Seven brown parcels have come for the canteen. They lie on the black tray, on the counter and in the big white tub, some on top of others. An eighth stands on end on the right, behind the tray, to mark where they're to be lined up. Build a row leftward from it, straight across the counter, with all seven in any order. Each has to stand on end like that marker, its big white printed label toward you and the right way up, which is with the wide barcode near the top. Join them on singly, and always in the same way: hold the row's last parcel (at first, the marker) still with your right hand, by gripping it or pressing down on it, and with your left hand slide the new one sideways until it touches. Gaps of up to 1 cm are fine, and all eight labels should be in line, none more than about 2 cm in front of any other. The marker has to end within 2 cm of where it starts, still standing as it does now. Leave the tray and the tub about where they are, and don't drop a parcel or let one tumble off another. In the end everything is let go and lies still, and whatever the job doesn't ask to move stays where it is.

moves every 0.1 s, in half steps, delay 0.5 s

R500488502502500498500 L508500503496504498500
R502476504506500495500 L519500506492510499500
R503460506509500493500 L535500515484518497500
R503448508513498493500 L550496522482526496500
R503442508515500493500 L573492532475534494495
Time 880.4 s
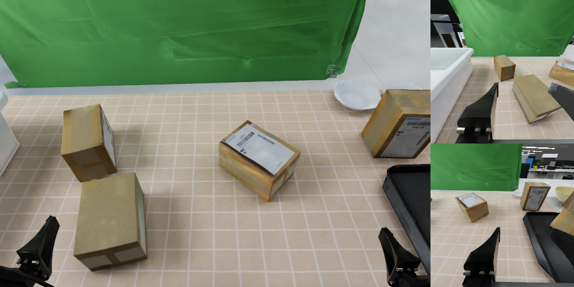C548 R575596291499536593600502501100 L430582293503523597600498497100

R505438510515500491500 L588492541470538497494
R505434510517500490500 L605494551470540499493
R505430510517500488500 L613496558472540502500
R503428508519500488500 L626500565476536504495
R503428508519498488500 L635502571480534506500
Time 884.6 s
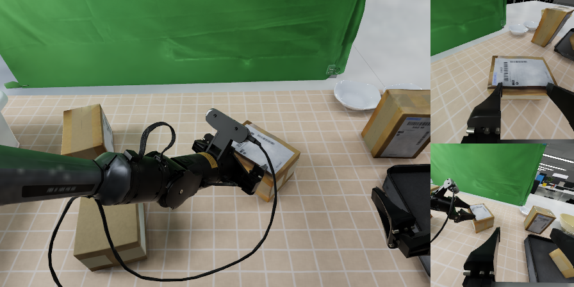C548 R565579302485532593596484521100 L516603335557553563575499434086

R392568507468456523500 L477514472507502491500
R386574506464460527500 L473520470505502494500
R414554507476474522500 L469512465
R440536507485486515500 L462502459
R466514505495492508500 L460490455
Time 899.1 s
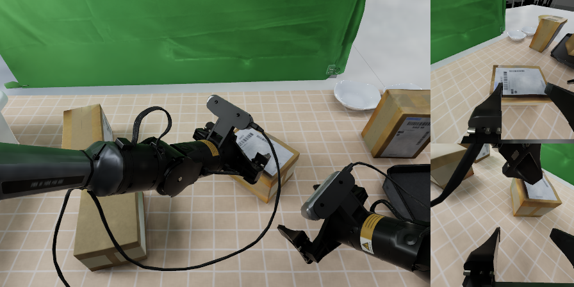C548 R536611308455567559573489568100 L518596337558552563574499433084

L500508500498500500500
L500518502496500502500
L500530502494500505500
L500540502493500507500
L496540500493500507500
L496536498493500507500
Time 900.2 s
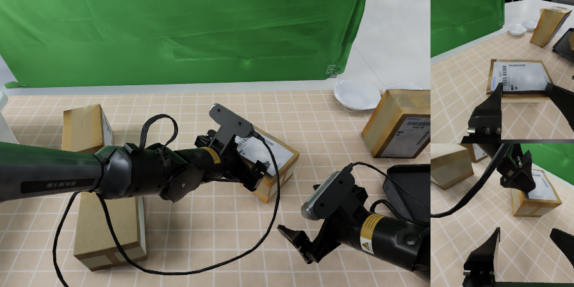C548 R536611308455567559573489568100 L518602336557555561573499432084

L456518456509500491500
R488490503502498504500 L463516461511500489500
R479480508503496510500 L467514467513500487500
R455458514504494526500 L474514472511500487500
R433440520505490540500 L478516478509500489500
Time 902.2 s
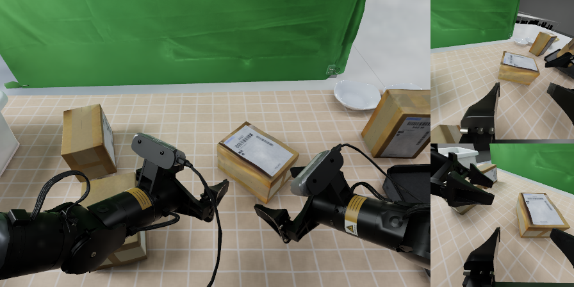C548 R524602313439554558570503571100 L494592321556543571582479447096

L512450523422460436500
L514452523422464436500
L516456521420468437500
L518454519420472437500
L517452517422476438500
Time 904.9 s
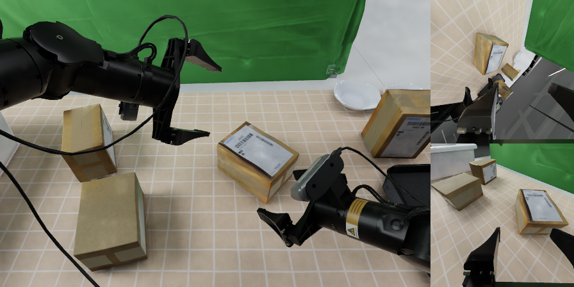C548 R527605312443558559571498570100 L496571337570560539523430567099

R508502495 L522546504573546558495
R506502495 L524544502573548556495
R505502494 L526542502573550556500
R506502495 L530542501573550554500
R504502498 L532542499573552552500
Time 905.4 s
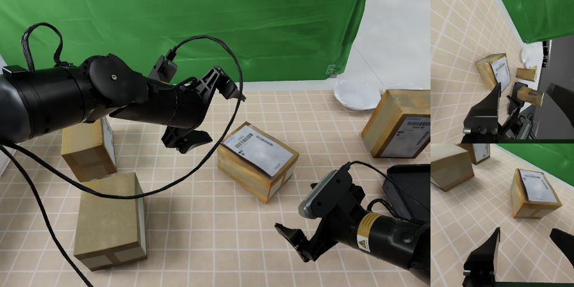C548 R535611309454566560573489568100 L502579339558564550564426522090

L534544497568554548500
L536544495566554546500
L532542495549544534500
L528538496534532525500
L518522496519518512500
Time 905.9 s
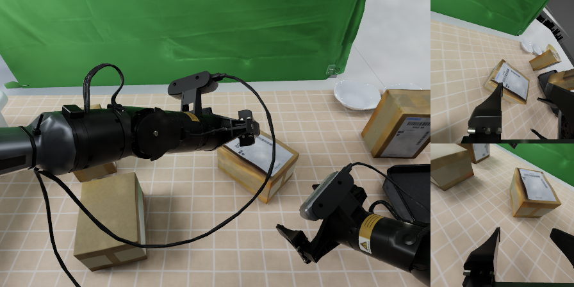C548 R535611308455566560573489567100 L510587338553559561584458467084

L512510495512510505500
L508500495506506499500
L505498494504504500500
L505500494
L503500494
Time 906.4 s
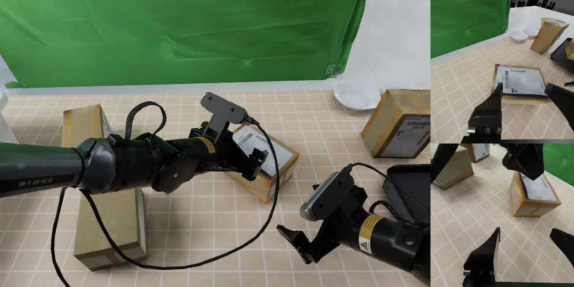C548 R535611308455567560573489567100 L516595337557553563576496435084

L503498494
L502498496
hold
hold
hold
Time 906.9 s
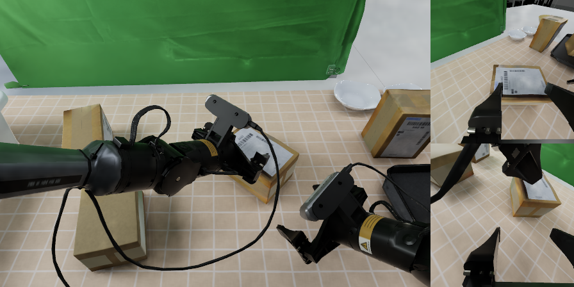C548 R535611308455567560573489567100 L517596337558552563574498433084

L500508500
L500518500498500502500
L500530500496500504500
L500540500495500506500
L498540498493500507500
L496536496493500507500
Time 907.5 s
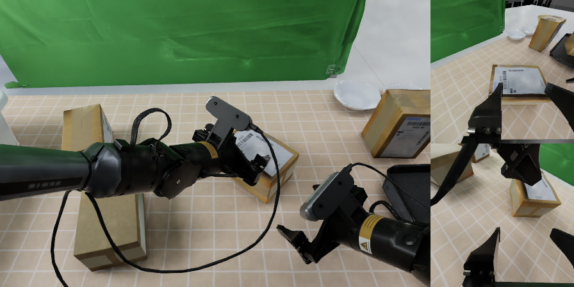C548 R535611308455567560573489567100 L518596336558552563574499432084

L489524489494500505500
L480516482498500502500
L469512469502500498500
L460512459504500496500
L456514456507500493500
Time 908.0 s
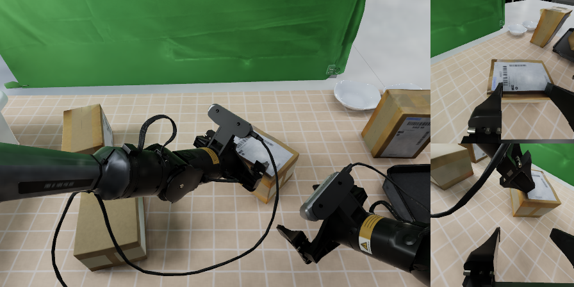C548 R535611308455567560573489567100 L517602336557555561574499432084

L458518453507500491500
R490490505501498506500 L462516459511500489500
R479480508503496510500 L469512465513500487500
R453456514502492526500 L474512472511500487500
R430434522505488540500 L478516478509502489500
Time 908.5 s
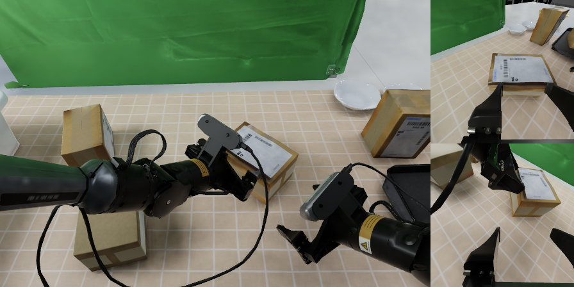C548 R535611308455567560573489567100 L513604332558552563574499433084

R432442524505488538500 L476508474505502494500
R444464523502492528500 L469498467
R467486517501496514500 L465486465
R481494510501498508500 L465476467
R489496507 L468460481501496494505
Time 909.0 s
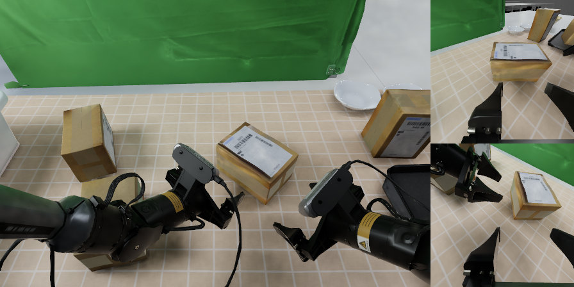C548 R532608309450563559573494568100 L504608323561544566574499432084

R490496505 L471448492501490492505
R490496505 L475438514486478483508
R490496505 L477436530470466479505
R492496503 L484436542449454466507
R494496503 L488432547436448455505
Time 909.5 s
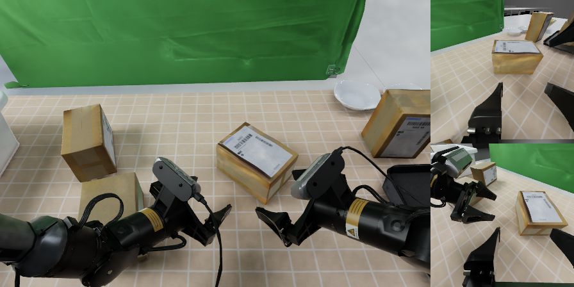C548 R525602312440555558571503570100 L498606316562542566573499432085

L494436543427446448505
L497440536423448444500
L503446532423452442500
L504448528423456440500
L508448525422458438500
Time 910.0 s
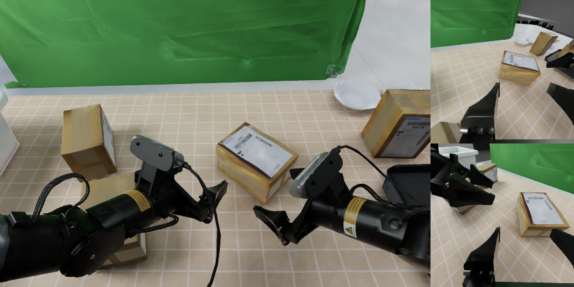C548 R524602312439554558571503571100 L494593321555543571583479448096

L512450523424460438500
L516454523422464438500
L518456521420466437500
L518454519422472438500
L520452518424476438500
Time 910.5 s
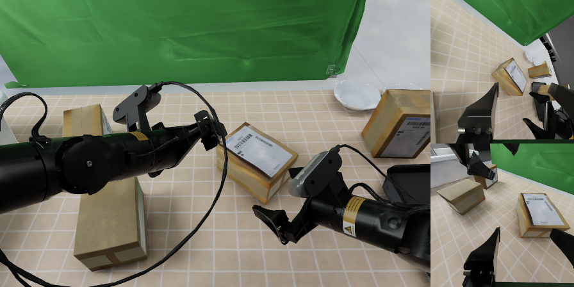C548 R524602313439554558570503571100 L492582330550558564574433502099

L515462513440484451500
L513470507455490464500
L508484501474498480500
L506490499487500489500
L504494498494502495500
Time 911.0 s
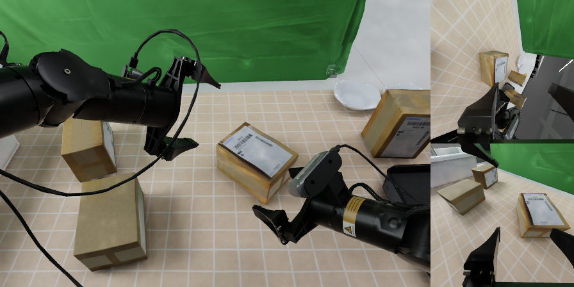C548 R524602313439554558570503571100 L493574336562562547534424556099

L502496498
hold
hold
hold
hold
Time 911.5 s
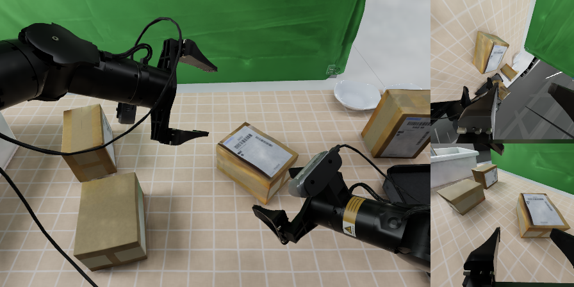C548 R524602313439554558570503571100 L495571337571560538515434574099

hold
hold
hold
R510508495499500494500 L502504502506502505500
R519514492501502490500 L506510501515506513500
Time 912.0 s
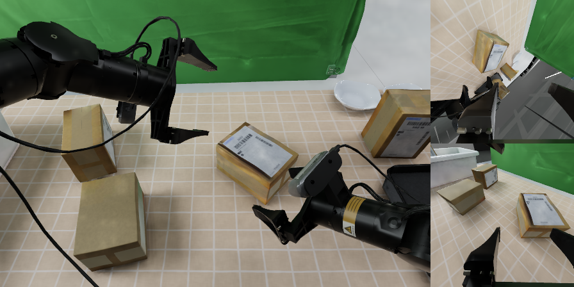C548 R524602313439554558570503571100 L495571337572559537515435575099

R543534482498506476500 L512524503535516529500
R566554472497510462500 L516536505552524544500
R568552472495510464500 L521546506563532553494
R558542475495508470500 L521552506569536558494
R535522483497506484500 L521556506571540560493
R519512490497504490500 L521552506573542560500
